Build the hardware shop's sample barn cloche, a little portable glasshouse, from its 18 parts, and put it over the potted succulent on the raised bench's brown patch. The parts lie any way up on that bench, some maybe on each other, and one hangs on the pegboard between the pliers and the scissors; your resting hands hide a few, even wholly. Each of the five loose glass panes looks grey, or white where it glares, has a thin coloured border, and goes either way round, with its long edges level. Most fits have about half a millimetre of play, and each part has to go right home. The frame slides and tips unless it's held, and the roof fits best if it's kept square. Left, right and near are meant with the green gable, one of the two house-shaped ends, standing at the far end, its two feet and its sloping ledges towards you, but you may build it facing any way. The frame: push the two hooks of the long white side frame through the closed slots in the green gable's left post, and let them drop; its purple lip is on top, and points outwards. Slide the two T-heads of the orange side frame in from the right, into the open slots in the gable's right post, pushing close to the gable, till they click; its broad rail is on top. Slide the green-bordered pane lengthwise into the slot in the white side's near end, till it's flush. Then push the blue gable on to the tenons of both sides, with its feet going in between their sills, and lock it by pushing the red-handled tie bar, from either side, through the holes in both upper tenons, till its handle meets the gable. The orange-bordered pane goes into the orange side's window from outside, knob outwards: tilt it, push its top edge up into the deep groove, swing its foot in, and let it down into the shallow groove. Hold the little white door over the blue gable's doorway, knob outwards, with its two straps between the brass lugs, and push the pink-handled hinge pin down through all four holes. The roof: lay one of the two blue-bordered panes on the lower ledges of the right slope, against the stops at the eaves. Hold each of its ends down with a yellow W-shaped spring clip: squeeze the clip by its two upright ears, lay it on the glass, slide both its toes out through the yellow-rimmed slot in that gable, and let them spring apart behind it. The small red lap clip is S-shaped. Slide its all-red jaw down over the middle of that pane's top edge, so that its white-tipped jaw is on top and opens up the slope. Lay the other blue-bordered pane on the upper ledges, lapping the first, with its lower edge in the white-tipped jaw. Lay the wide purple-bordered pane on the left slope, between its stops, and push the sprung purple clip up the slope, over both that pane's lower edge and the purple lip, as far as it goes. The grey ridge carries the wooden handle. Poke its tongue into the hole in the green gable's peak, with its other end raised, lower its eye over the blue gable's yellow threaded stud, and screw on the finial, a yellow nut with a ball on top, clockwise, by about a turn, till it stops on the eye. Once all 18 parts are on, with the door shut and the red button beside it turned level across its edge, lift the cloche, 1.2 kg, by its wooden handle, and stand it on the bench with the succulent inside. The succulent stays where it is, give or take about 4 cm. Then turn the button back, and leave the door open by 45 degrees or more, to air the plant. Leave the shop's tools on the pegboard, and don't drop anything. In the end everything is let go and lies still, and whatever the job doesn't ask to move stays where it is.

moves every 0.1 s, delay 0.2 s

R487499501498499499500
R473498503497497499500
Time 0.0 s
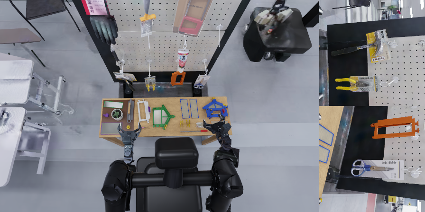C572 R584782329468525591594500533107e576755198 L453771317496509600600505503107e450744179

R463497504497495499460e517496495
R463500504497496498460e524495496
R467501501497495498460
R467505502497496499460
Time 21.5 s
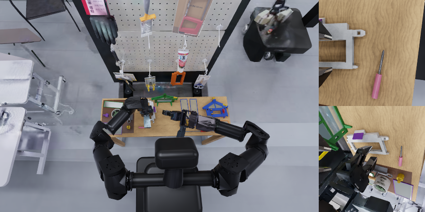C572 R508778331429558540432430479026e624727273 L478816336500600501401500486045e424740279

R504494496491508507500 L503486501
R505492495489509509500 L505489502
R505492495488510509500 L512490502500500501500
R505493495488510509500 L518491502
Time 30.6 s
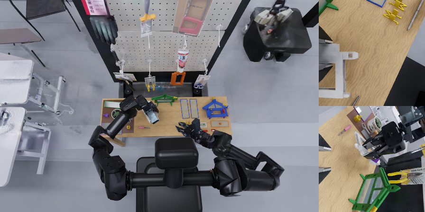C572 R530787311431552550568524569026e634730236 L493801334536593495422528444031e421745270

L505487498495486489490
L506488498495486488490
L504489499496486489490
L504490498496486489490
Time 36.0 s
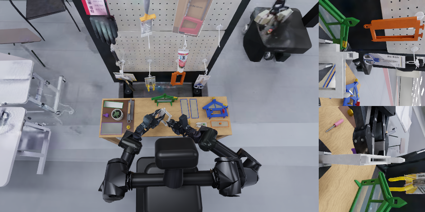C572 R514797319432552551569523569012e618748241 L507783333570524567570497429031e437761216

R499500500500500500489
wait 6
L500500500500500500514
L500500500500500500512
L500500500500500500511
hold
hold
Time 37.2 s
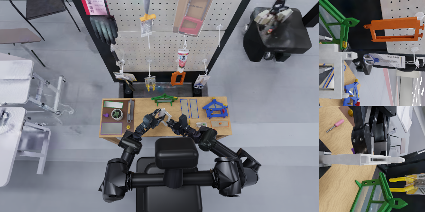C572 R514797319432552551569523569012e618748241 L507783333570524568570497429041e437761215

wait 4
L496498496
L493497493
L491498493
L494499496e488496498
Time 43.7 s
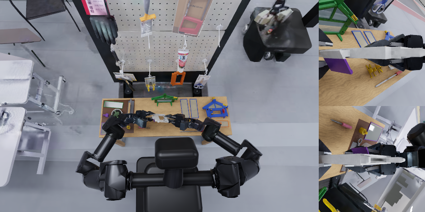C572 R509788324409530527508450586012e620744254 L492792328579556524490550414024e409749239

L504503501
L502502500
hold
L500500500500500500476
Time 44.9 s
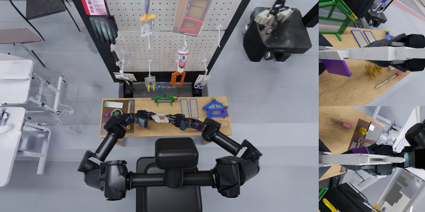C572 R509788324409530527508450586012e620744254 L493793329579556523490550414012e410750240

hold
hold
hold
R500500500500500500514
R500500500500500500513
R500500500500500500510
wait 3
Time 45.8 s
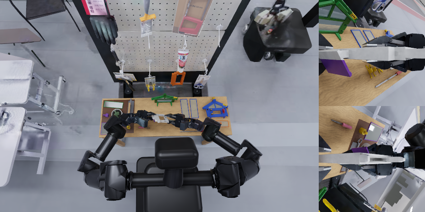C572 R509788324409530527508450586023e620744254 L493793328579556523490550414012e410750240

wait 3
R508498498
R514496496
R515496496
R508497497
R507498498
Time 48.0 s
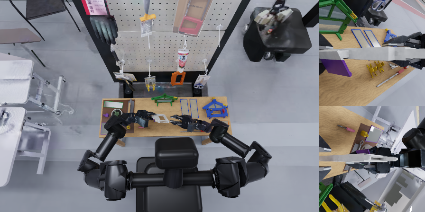C572 R520784321408530526508450586023e628737251 L493792329577559523485552416012e410749242

R502493513496500496500 L502490508509509513490
R500490518495500495500 L502491507508508513490
R498487527493500495505 L502493507508508512490
R498487533490499493505 L501495507507508511490
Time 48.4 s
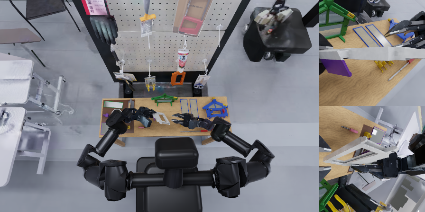C572 R522782325410537524506456590023e628735254 L493789332567571521464556425012e409747248

R498488527494500495500 L501496504505506508490
R498492529494500495500 L502497504505506508490
R499499532489500492500 L502499504506507510490
R498495530492500494500 L503498505505505507490
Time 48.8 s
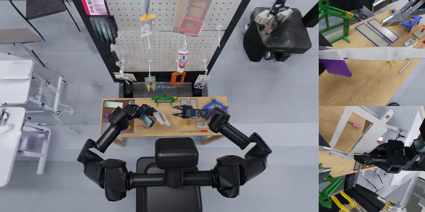C572 R521780335414549517501468595027e624735263 L493789334557579521449555434012e410746254

R497499529492500494500e479505526 L503499504505506507490
R498506533489500492500e473504532 L502500505506507510490
R498500530493500495500 L501500505505505508490
R499505530493500494500 L502501505505506508490
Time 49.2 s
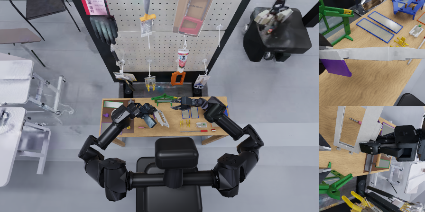C572 R520780348421560509498483599027e615736274 L493788336548585523436552443012e411745258

R500515531490500492500 L501503506507507511490
R498509525493500494500 L502501505505505507490
R500507518495501496500 L502502504505506508490
R500510516495500496500 L500504507507508512490
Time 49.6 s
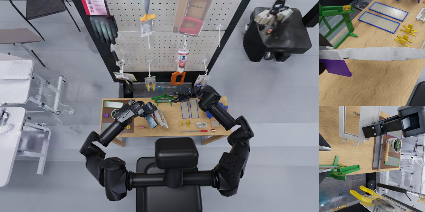C572 R519783359426567502497494600027e605735285 L494789338540588526426547453012e413744263

R498510513496500496500 L503504507508509513490
R496509509497500497500 L502505508508509513490
R492511504 L502507507507509513490
R489513502 L501508507508508513490
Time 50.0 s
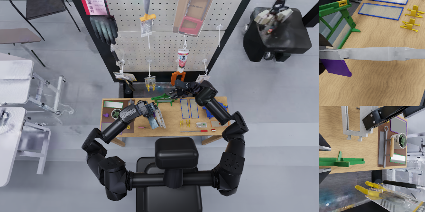C572 R517787364429571498497500600027e598734291 L493791342524591533411534469012e416743268

R493509500 L502510507508509513490
R498504500 L502512507507509513490
L501513508508508513490
L501514507508509513490
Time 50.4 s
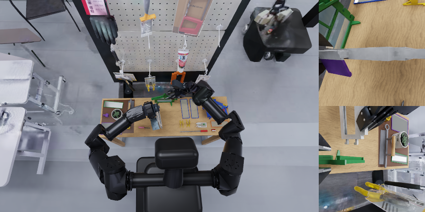C572 R515789364429571497497500600027e595734292 L494795344512591540404521482012e419742272

L501513505506508512490
L501511506506506511490
L501509505505505508490
L501508504502503505490
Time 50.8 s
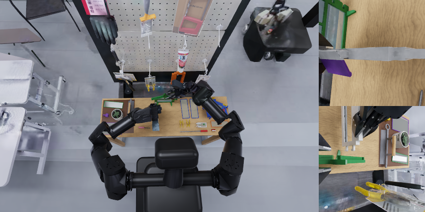C572 R515790364430571497497500600028e595734292 L494800347501588548400504495012e422742276

L500506506
L500505506
L499505505
L500505505501501501490
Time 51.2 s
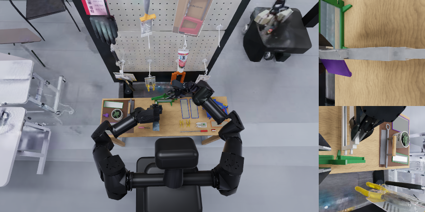C572 R515790364430571497496500600028e595734292 L494803349498587550400500497012e425742277

L501505505
L500503503
L500501502
hold
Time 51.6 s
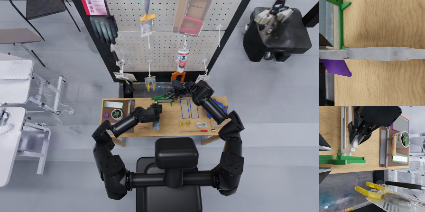C572 R515790364430571497496500600028e595734292 L494805351498586550400499498012e425742278

hold
hold
R496504500
R493508500
R493507499
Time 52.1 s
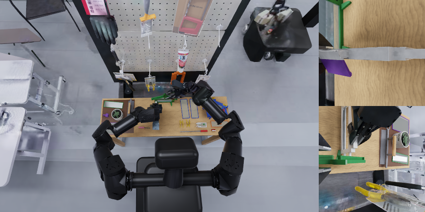C572 R515790364430571498497500600028e594735292 L494805351498586550400499498012e426742278

R495507499
R495507499
R496506499
R496506499
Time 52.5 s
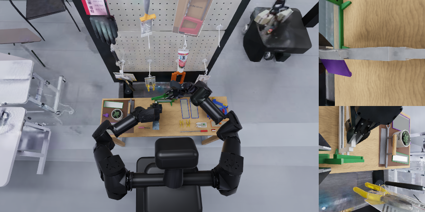C572 R512793364430571498496500600028e592735292 L494805351498586550400499498012e426742278

R495506499
R495506499
R497504499
R500502499
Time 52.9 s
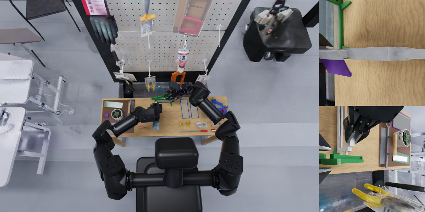C572 R510795364430571497496500600028e590736292 L494805351498586550400499498012e426742278

R500502499500500500472
R500502499500500500472
R501501499500500500484
R501501499500500500485
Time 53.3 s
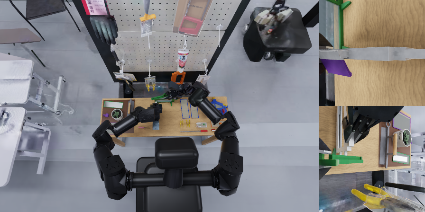C572 R510795364430571497496500600016e590736293 L494805351498586550400499498012e426742278

R501501499499500500485
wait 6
L500500501
L500500502499499500490
L501500503
L501500505499499500490
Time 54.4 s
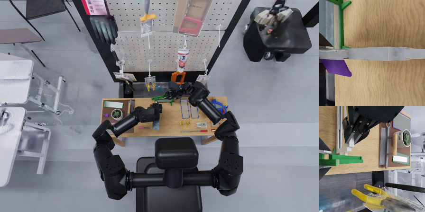C572 R510795364430571497496500600016e590736293 L494805351498587550400499498012e426742278

L500499505
L500499506
L500500504
L500499503
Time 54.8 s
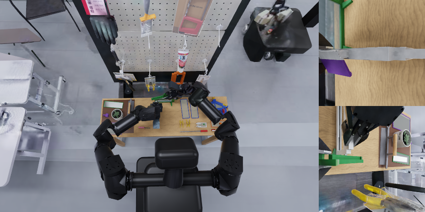C572 R510795364430571497496500600016e590736293 L494805353497587549400498497012e427742279

L499499502
L499499502
L499499502
L499499502
L499499502
L500499502
L500499502
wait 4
L500499499
L500499497
L500499495500500499490
L501500494
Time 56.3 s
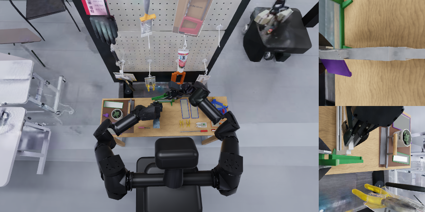C572 R510795364430571497496501600016e590736293 L494805353497587549400499497012e427742279

L501501495
L500501497
L499501498
L499501498
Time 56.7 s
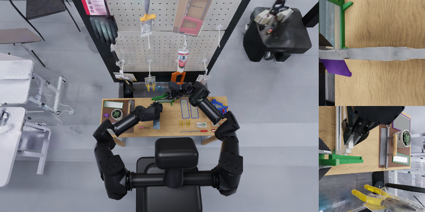C572 R510795364430571497496501600016e590736293 L494805352498587549400499497012e427742279

L500501498
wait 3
L500500501
L500500503
L500500505
L500500505
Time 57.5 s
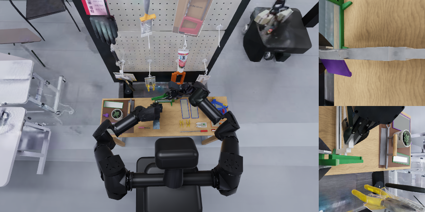C572 R510795364430571497496501600016e590736293 L494805352498587549400499497012e427742279

L501499504
L501499502
L501499502
L501499502
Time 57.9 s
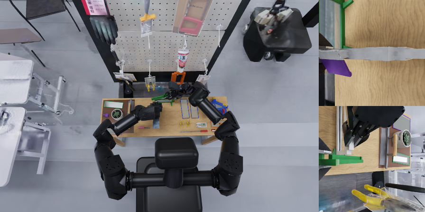C572 R510795364430571497496501600016e590736293 L494805353498587549400499497012e427741279

L501499502
L501499502
L501499502
L501499502
L501499502
L501499502
L501499502
L501499502
L501499502
L501499504
L501499507
R500501500 L501499509
L500499510
R499502498 L499501508
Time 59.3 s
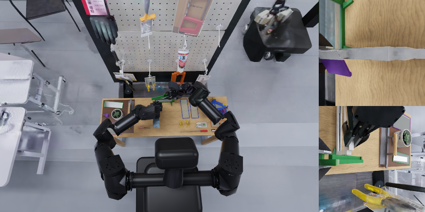C572 R510795364430571498497500600016e590736293 L494805354498588548400499497012e427741280

R499503497 L499503507
R499503496 L498505505
R500500500 L500500500500500500490
L500500500500500500490
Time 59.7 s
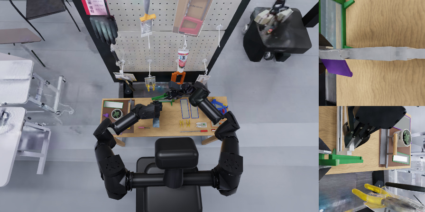C572 R510795364430571497496500600016e590736292 L494805355498587549400500497012e428741280

L501501502
hold
hold
hold
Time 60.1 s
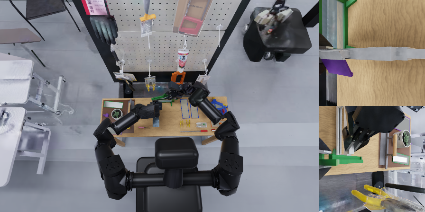C572 R510795364430571497496500600016e590736292 L494805355498587549400500497012e428741281

L501500501
L500499503499499501490
R501501501 L500500502
R501502501 L499501502
R502503500 L499504500499500500490
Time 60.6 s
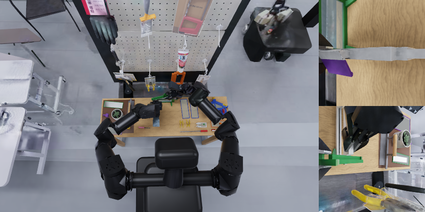C572 R510795364430571497496500600016e590736292 L494806356497588548400499496012e429741281

R502504500 L499505500
R502504500 L499503500
R502504500 L499502499
R502504500
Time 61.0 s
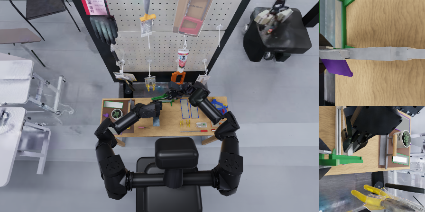C572 R510795364429571497496500600016e590736292 L494807356497588548400499496012e429741281

R502504500
R502504500
R502504500
R502504500
R502504500
R502504500
R502504500
R502504500
R502504500
R502504500
R501502501 L500501500
R501500501 L501500500
R501500501500500500522 L501500500500500500522
R501501501501500500522 L500500500500500500522
R501499503501501500518 L500500500500500500518
R501494506502501500505 L500500500500500500505
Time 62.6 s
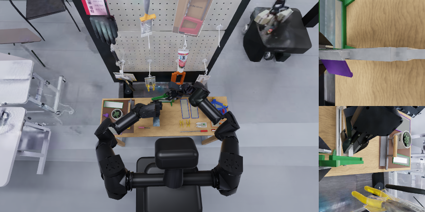C572 R510797362430571495495501600033e590736292 L494807356497588548400499496029e429741281

R501494506
R501494506
R501494506
R501495506
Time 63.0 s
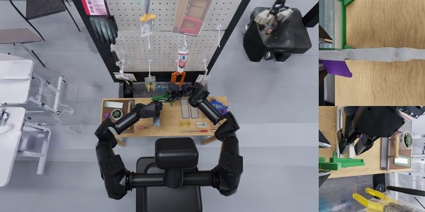C572 R510797362430571496495501600037e590736292 L494807356497588548400499496033e429741281

R501495506
R501495506
R501495506
R501495506
R501495506
R501495505
R501496504
R501497503
R500498503
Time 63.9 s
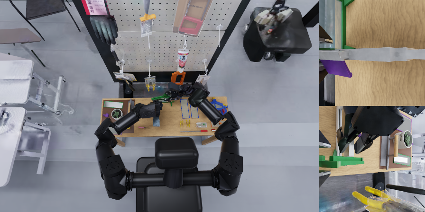C572 R510796363430571497496500600037e590736292 L494807356497588548400499496033e429741281

R500498502
R500498502
R500498501
R500498502
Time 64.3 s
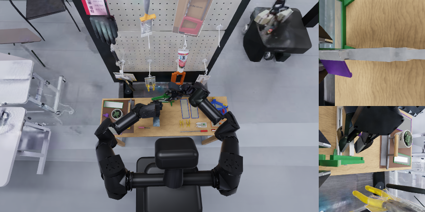C572 R510796364430571497496500600037e590736292 L494807356497588548400499496033e429741281

R500498502
R500498502
R500498501
R500498501
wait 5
R508492500 L500490495
R516484500 L500481491
R519481499500502501500 L503479493502501499500
R517482496500504501500 L504481494
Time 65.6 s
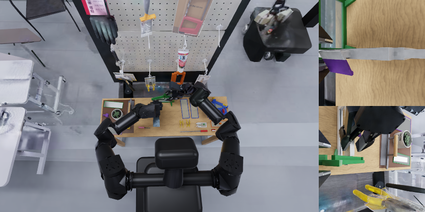C572 R513793364430571497496500600037e594736291 L494803354497588547400499496033e428741281

R520482487500508501500 L506479499504500500510
R523480481501511501500 L509476504507500500510
R524482479501511502500 L514472508510500500507
R522485479500511502500 L517469510511501499500
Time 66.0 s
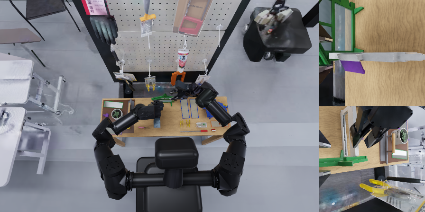C572 R523785361430571506509499600037e605735285 L496795354497585553400499496042e427740281

R522488479500511501500 L518469510511501499500
R522489479501511501500 L517470511512501500500
R523492478501512502500 L521471511513501499500
R521495480500511502500e516505467 L518475510512501499500
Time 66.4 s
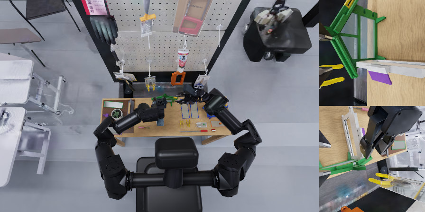C572 R533779353431569520526499597037e617735274 L502782359497575566400499496043e429740282

R523497479500512501500e514505465 L519477510512501500500
R525497478500514502500 L520475513514500500500
R522498480500511501500 L518480510511501500500
R522501480500511501500 L517484510511501500500
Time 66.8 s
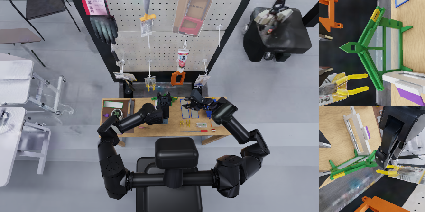C572 R544777345435567535546499589037e626736258 L510770365497559581400499497043e434740285

R525503478500513502500 L519482513514500500500
R522505480500511501500 L518486509511501500500
R522507481500511501500 L516491509510501500500
R524510479500512502500 L516491511511500500500
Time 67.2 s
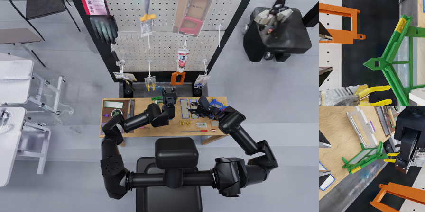C572 R553778339440566545559498581037e630734245 L516764369497545589400499497043e439740286

R522512480499510501500 L515495508509500500500
R518511483499509501500 L510497507507500500500
R515509486500509501500e495502471 L507499506505500500500
R512509487499507501500 L506499504503501500500
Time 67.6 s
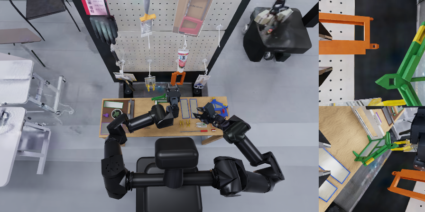C572 R562781332447565554571499571037e632733233 L522761374497532595400499497043e444741287

R506504494500503501500 L506500507503501500500
R502501499 L505499510504500500500
L503501506
L502501505
